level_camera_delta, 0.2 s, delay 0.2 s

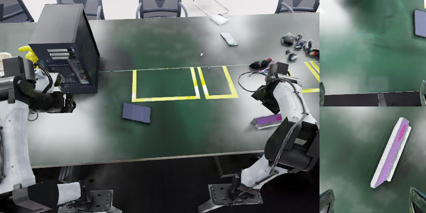R 492 667 474, 40 88 26, 59 -2 -81, 78. L -358 531 366, -3 89 46, 100 1 5, 98. Camera 837, 0 83 56, 100 0 0

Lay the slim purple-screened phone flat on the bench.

R534528493503530494499
